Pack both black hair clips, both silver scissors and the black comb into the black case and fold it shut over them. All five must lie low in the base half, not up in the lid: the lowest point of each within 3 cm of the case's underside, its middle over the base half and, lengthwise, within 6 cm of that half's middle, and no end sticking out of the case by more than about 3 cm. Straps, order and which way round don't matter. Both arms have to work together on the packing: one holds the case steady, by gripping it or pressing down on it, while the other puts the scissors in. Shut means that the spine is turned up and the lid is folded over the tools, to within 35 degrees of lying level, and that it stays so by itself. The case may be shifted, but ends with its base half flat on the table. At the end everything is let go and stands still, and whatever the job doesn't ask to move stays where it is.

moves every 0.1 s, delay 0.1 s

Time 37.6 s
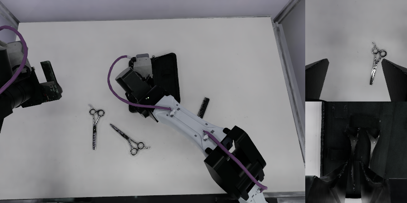C573 R491685320492576564599499513016 L420644306491579560598497519087

R487467492502499500508 L491494543504505503500
R481461489504499501506 L489493550505505503500
R482465489504499501500 L491495540505504502500
R473470480504498502515 L493496532504504502500
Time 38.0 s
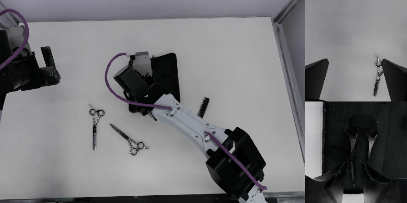C573 R491682320494576564599498512024 L416645318490579560599500517087

R465471474506498502515 L495494527504504502500
R459470472507498503511 L495490531505503502500
R455470470509498503516 L496492524504503501500
R455472470509499503515 L498493516503502501500
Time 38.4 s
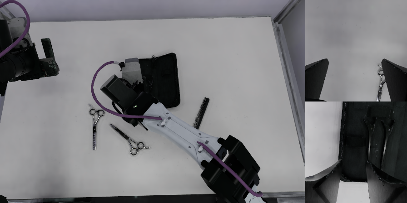C573 R484680314493575566599497514038 L414646324489579561599501516087

R459477472508500502511 L499492509503502500500
R461484472508501502500 L500490508504502500500
R461492472507501500500 L501490507503502500500
R464498471506501499500 L501491507503502500500
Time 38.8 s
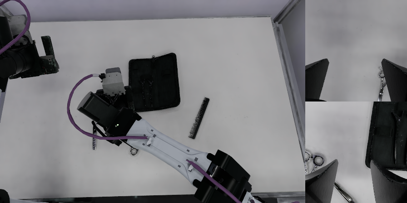C573 R470673305488568572599500516053 L413647326489579561599502515087

R463500470506501499500 L501491507503502500500
R463499469507501500500 L501492506503502500500
R464498470507501500500 L501493506503502500500
R465502471507501500500 L501493506503502500500
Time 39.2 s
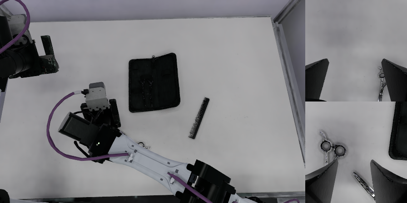C573 R459676296488564576599499517053 L413646326489578561599502515087

R469506473507501499500 L501493506503502500500
R475508477506501499500 L501493506503502500500
R483505482505501498500 L501493506503502500500
R491506488504501499500 L501493506503502500500
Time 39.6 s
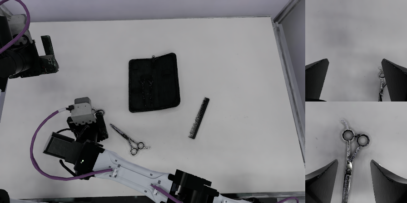C573 R447680288487559579599499517053 L413646326489578561599502515087

R496505492 L500493505
R499506495 L500495504
R500509496 L500497503
R500510495 L500497503
